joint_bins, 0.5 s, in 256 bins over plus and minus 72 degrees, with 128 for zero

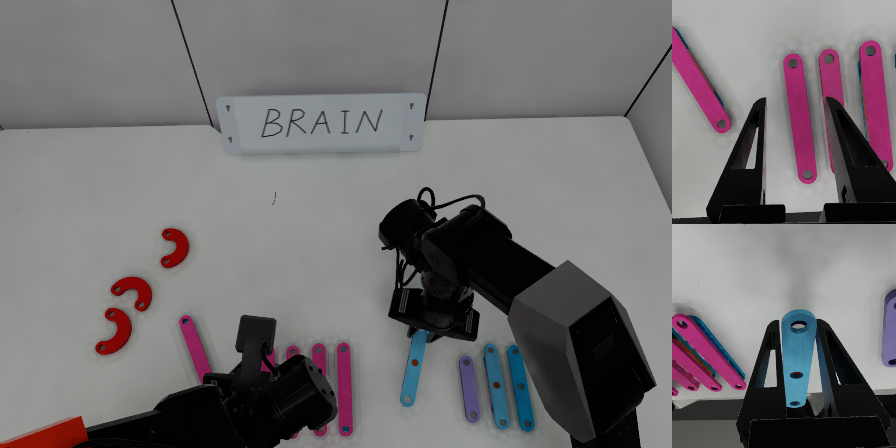R joints 32 126 -102 66 7 51, 288 -123 62, -6 14 -99, -28 -95 -11, 20. L joints -60 103 -62 30 34 -49, 230 103 98, 63 0 -78, -11 -99 -9, 36. Camera 40 -4 847, 48 0 -87, -2 -100 -1

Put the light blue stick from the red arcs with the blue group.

128 128 151 115 121 104 27 156 128 128 139 117 103 90
